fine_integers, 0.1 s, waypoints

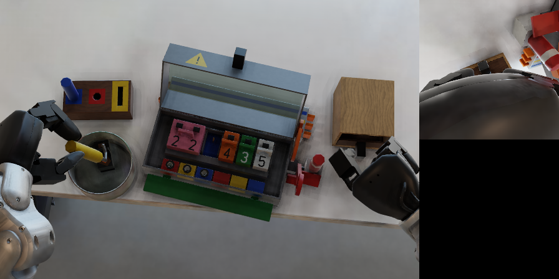R 331 -200 50, 59 17 -79, 19 92 34, 36, tips -30 59 135, -30 99 127, -56 38 53. L 280 208 205, 21 -73 -65, 96 28 1, 15, tips 28 72 126, 28 93 123, 58 42 50. Camera 44 21 1020, 30 2 -95, 5 -100 0
33089,-19973,5048,3888,24850,3586,3565,-3012,5912,13528,-2964,9940,12680,-5608,3825,5287,27953,20775,20543,14281,18949,-6470,1455,2821,7183,12629,2842,9340,12302,5832,4243,5043

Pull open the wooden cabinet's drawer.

33732,-20053,4159,4551,24854,3989,3425,-3009,5952,13522,-2943,9868,12665,-5608,3825,5287,29234,17589,20178,15677,18099,-7276,0,2818,7194,12623,2848,9360,12309,5830,4245,5035
